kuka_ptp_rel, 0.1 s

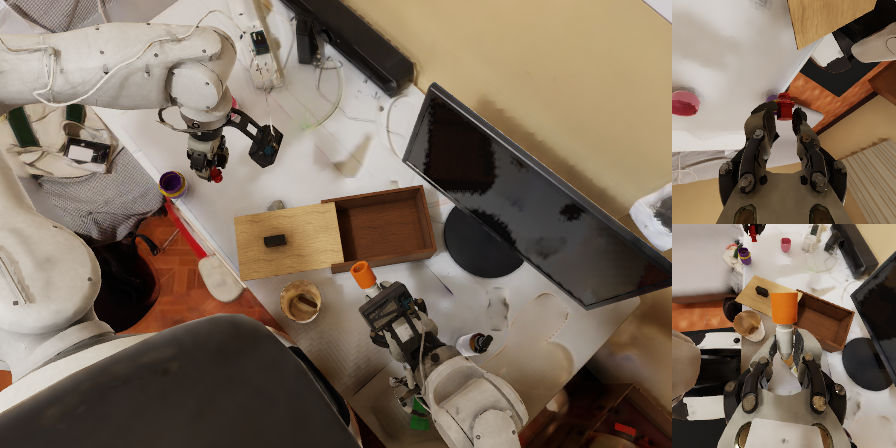R joints -44 -47 29 -113 -37 -28 36, 323 52 208, 5 87 -50, 100 -4 3, 23. L joints 33 -3 -20 -108 1 -32 -82, 231 418 156, -29 -9 -95, -72 -64 28, 20. Camera 200 -2 1041, 17 22 -96, 79 -61 0

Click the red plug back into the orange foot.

R: PTP_REL {A1 -0.05, A2 -0.12, A3 -0.09, A4 -0.09, A5 -0.27, A6 0.15, A7 -0.04}
R: GRIP(0.0)
L: PTP_REL {A1 -0.17, A2 0.12, A3 -0.21, A4 -0.44, A5 -0.68, A6 0.28, A7 0.26}
L: GRIP(0.0)
